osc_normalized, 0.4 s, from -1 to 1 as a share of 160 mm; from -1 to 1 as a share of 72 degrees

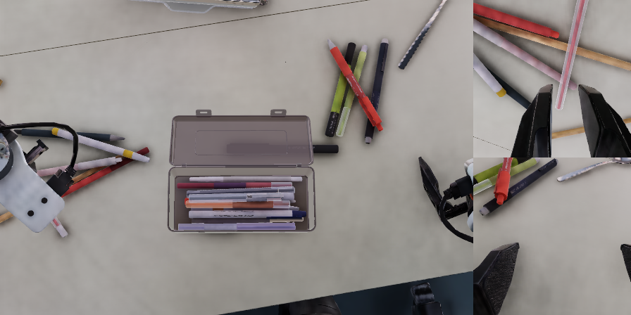R 275 -320 35, 89 13 -44, 22 -97 15, 82. L 317 229 59, -1 1 -100, -61 79 1, 21. Camera 142 -15 844, 20 -3 -98, -15 -99 0

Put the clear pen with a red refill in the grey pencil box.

[0.000, 0.000, 0.000, 0.000, 0.000, 0.000, -1.00, -0.051, 0.026, -0.228, -0.003, -0.005, -0.019, 0.50]
